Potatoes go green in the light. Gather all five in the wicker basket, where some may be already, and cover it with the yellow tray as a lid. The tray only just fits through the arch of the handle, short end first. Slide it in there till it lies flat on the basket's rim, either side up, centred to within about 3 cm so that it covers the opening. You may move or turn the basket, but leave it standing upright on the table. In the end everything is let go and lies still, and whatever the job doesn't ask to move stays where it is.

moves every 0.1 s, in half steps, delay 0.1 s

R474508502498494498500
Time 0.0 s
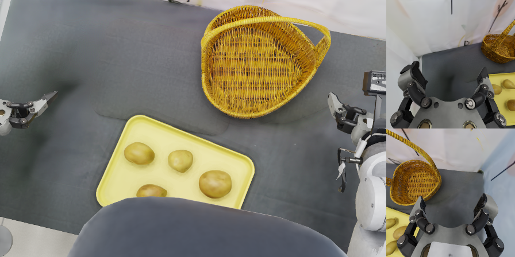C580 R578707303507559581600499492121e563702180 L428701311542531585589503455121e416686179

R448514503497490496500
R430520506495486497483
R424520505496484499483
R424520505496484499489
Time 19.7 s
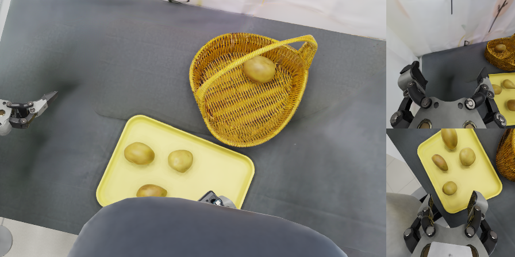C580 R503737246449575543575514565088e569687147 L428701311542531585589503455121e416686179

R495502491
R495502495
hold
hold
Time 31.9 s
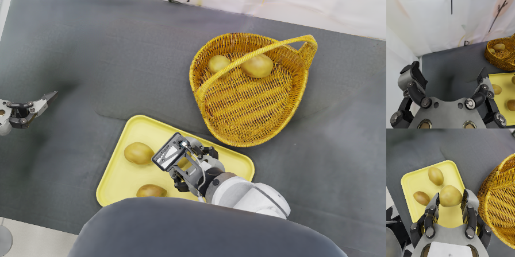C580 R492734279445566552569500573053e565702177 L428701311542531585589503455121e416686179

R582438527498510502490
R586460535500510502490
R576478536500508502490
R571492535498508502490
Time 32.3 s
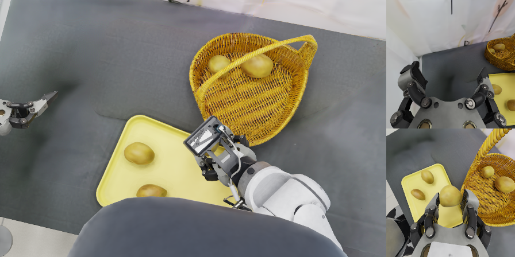C580 R506726284446565554572503569053e569701178 L428701311542531585589503455121e416686179

R568502539498508502490
R565514544498508500490
R561520548498508500490
R548528554498508500490
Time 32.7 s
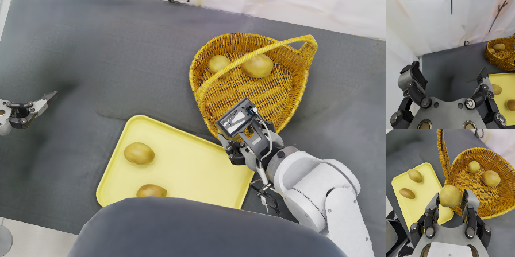C580 R519728293448565556576506565053e572701182 L428701311542531585589503455121e416686179

R538536557496508501490
R528538557496508501490
R510538559496508501490
R492542558496508499490
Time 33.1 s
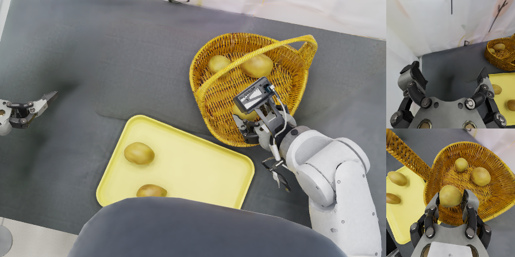C580 R526736304452567557580507560053e571701190 L428701311542531585589503455121e416686179

R480542557496508499490
R467540553494506499490
R459538550494506497490
R468520531
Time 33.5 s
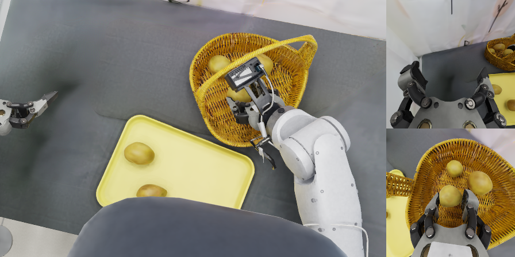C580 R522744313456570556583508555053e567702199 L428701311542531585589503455121e416686179

R474512520
R479514521500504498490
R482512515498502498514
R487504506
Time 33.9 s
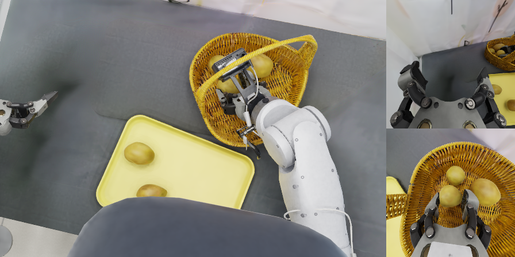C580 R517748317458571556584508553053e562702204 L428701311542531585589503455121e416686179

R498498502500500500511
R500496500
R518476483505496503500
R537460465507490507500
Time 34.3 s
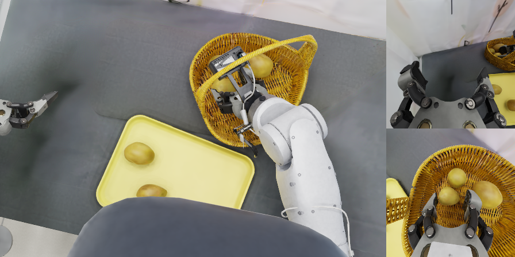C580 R516746317457571556584508554065e563701204 L428701311542531585589503455121e416686179

R550446439507486507500
R546436421507482507500
R527460448505488503500
R518492481
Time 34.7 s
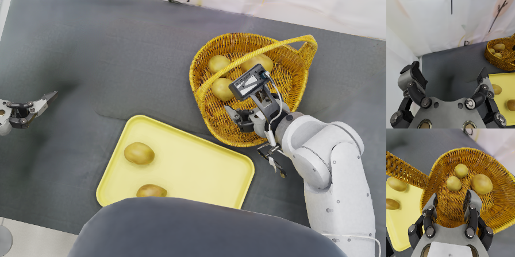C580 R524734305447565555577510563065e571701194 L428701311542531585589503455121e416686179

R501504496
hold
hold
R489490475500494498500
R475476451499488496500
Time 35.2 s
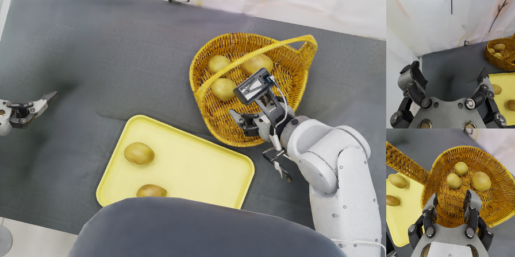C580 R523734303447565554576510564065e572701191 L428701311542531585589503455121e416686179

R463472438499484496500
R461478439499482494500
R464484444499484494500
R462488445501484496500
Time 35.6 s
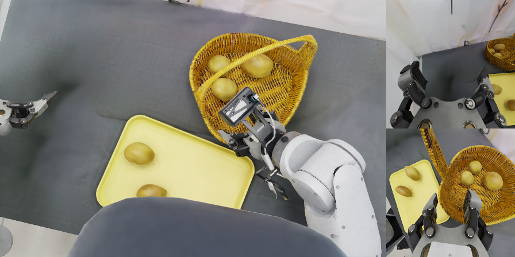C580 R517730293444567548570508571065e574701187 L428701311542531585589503455121e416686179

R458492441499482496500
R460496443499484496500
R456498446499482496505
R452506444499480494505
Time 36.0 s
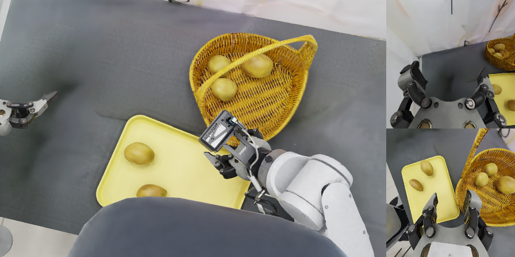C580 R508728280440569540560506580066e574700183 L428701311542531585589503455121e416686179

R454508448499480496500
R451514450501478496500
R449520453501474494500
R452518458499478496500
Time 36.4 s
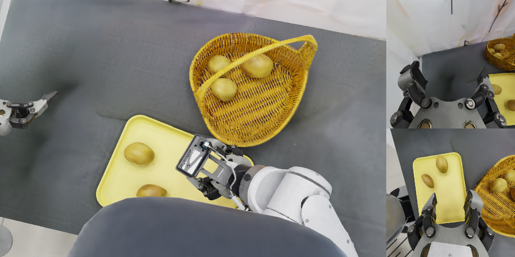C580 R499730271437571532548503587069e574700181 L428701311542531585589503455121e416686179

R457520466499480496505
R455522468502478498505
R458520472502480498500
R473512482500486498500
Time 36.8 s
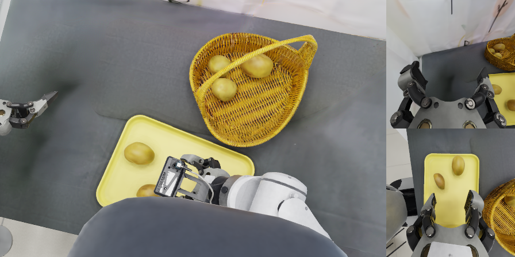C580 R490735263435573522535502594073e573701183 L428701311542531585589503455121e416686179

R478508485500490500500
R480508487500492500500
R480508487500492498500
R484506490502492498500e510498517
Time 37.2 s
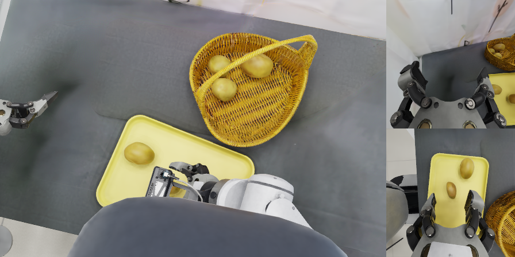C580 R486737259434573517528502596074e572701184 L428701311542531585589503455121e416686179

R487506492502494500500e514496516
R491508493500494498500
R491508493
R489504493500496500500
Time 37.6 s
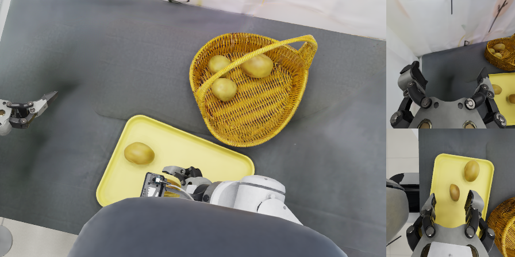C580 R483738257434574515523501597074e573701186 L428701311542531585589503455121e416686179

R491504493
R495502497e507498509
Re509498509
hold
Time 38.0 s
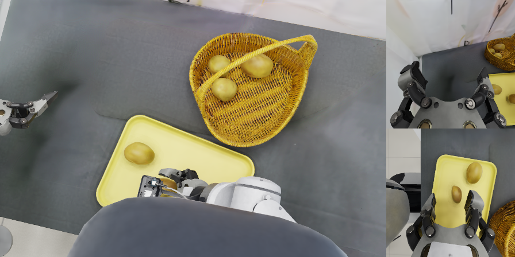C580 R482738256434574514522501598074e573701187 L428701311542531585589503455121e416686179

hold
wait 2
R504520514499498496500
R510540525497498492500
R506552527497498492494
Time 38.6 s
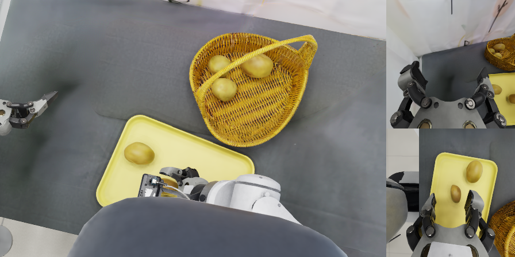C580 R483741258435575513521502598074e574701188 L428701311542531585589503455121e416686179

R497554521499498494494
R491550509499498496486
R488542504498500500489e502498518
R490524501498500500460e506498515
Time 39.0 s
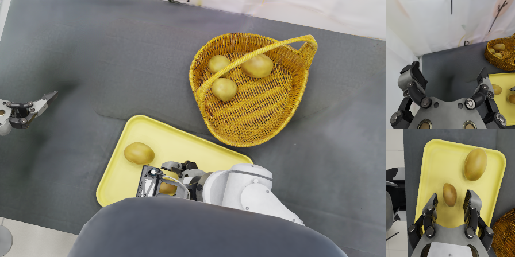C580 R482751261437577512521502598062e572701192 L428701311542531585589503455121e416686179

R502510500500500498460
R502500500502500500460
R502500500500500500464
R500500498500500500464
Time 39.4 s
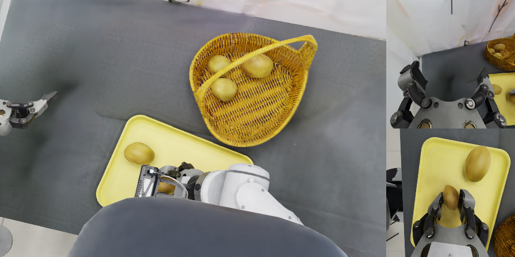C580 R482753261437577512521502598037e573701194 L428701311542531585589503455121e416686179

R500502500500500500464
R498480502500502502490
R497460505501504506490
R495430509503506510490
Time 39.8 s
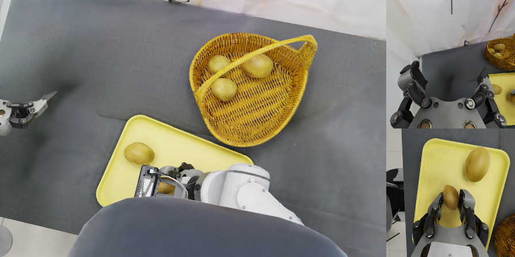C580 R481751261437576512521502598037e573701194 L428701311542531585589503455121e416686179

R499418510504508512490
R499444508503506508490
R502482502
R500500498
